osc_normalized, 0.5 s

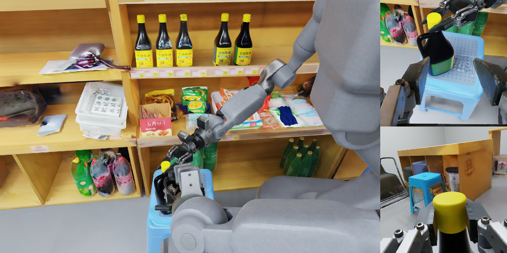R 556 124 226, 58 81 -4, 81 -58 0, 31. L 474 249 306, 23 -77 -59, -96 -29 0, 51. Camera 397 704 870, 8 -79 -61, -99 -10 -1

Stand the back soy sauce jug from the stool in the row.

[-0.005, -0.002, -0.005, 0.009, 0.012, -0.003, 1.00, 0.000, 0.000, 0.000, 0.000, 0.000, 0.000, -0.19]
